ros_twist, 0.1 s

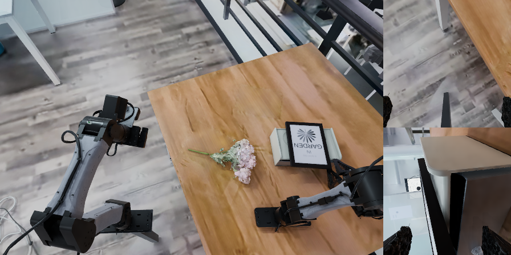R 173 -517 81, 96 13 -25, -25 1 -97, 61. L 256 246 220, 39 -9 -91, -22 -98 1, 94. Camera -143 29 952, 51 0 -86, -2 -100 -2

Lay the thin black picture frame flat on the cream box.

right_twist: {linear: {x: -0.024, y: -0.097, z: -0.001}, angular: {x: 0.00, y: 0.00, z: 0.00}}
right_gripper: {position: 0.062}
left_twist: {linear: {x: 0.000, y: 0.000, z: 0.000}, angular: {x: 0.00, y: 0.00, z: 0.00}}
left_gripper: {position: 0.094}
